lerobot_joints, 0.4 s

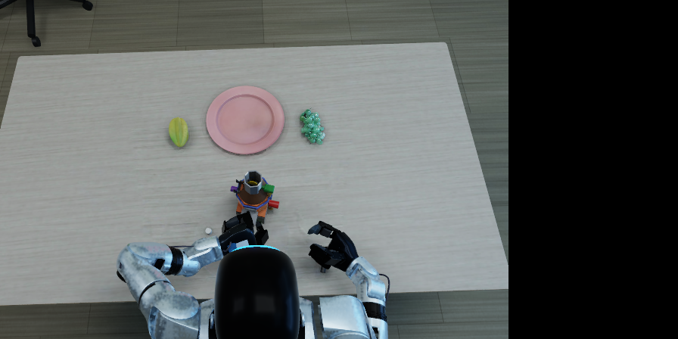R joints 5 -25 -14 -6 46 31 34, 188 -135 153, 28 64 72, 90 8 -42, 35, tips -52 61 120, -51 103 127, -62 41 42. L joints -63 47 -109 -2 85 45 27, 251 23 84, 77 -16 -61, -20 -98 0, 47, tips 8 58 134, 9 111 131, 45 43 58. Camera -10 0 1082, 38 0 -92, -4 -100 -1
{"right_j1.pos": 5.4, "right_j2.pos": -24.7, "right_j3.pos": -14.1, "right_j4.pos": -6.4, "right_j5.pos": 45.9, "right_j6.pos": 30.8, "right_j7.pos": 33.6, "right_grip.pos": 36, "right_thumb_x.pos": -52.1, "right_thumb_y.pos": 61.2, "right_thumb_z.pos": 119.7, "right_index_x.pos": -51.2, "right_index_y.pos": 102.6, "right_index_z.pos": 127.1, "right_middle_x.pos": -62.2, "right_middle_y.pos": 40.8, "right_middle_z.pos": 41.9, "left_j1.pos": -63.2, "left_j2.pos": 46.7, "left_j3.pos": -108.8, "left_j4.pos": -1.9, "left_j5.pos": 85.1, "left_j6.pos": 44.6, "left_j7.pos": 27.0, "left_grip.pos": 51, "left_thumb_x.pos": 8.2, "left_thumb_y.pos": 58.1, "left_thumb_z.pos": 133.9, "left_index_x.pos": 9.1, "left_index_y.pos": 111.4, "left_index_z.pos": 130.8, "left_middle_x.pos": 45.5, "left_middle_y.pos": 42.9, "left_middle_z.pos": 58.2}

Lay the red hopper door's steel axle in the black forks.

{"right_j1.pos": 5.4, "right_j2.pos": -24.7, "right_j3.pos": -14.1, "right_j4.pos": -6.4, "right_j5.pos": 45.9, "right_j6.pos": 30.8, "right_j7.pos": 33.6, "right_grip.pos": 43, "right_thumb_x.pos": -52.0, "right_thumb_y.pos": 61.7, "right_thumb_z.pos": 119.7, "right_index_x.pos": -51.0, "right_index_y.pos": 101.8, "right_index_z.pos": 127.0, "right_middle_x.pos": -62.2, "right_middle_y.pos": 40.8, "right_middle_z.pos": 41.8, "left_j1.pos": -63.5, "left_j2.pos": 52.0, "left_j3.pos": -111.6, "left_j4.pos": -12.6, "left_j5.pos": 93.1, "left_j6.pos": 47.3, "left_j7.pos": 18.9, "left_grip.pos": 58, "left_thumb_x.pos": 8.1, "left_thumb_y.pos": 58.5, "left_thumb_z.pos": 133.8, "left_index_x.pos": 9.0, "left_index_y.pos": 110.9, "left_index_z.pos": 130.7, "left_middle_x.pos": 45.4, "left_middle_y.pos": 42.9, "left_middle_z.pos": 58.2}
